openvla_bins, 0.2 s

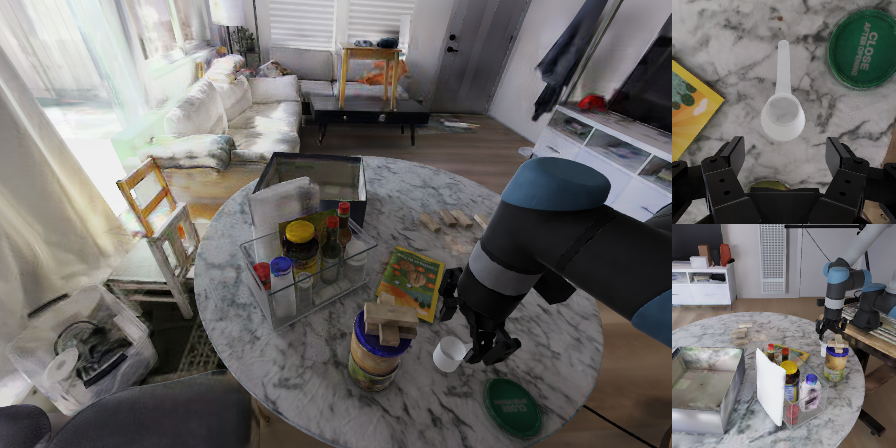R 203 183 449, -5 78 63, 25 62 -75, 64. Camera 516, 6 -78 -63

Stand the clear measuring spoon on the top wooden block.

131 138 138 128 128 128 192
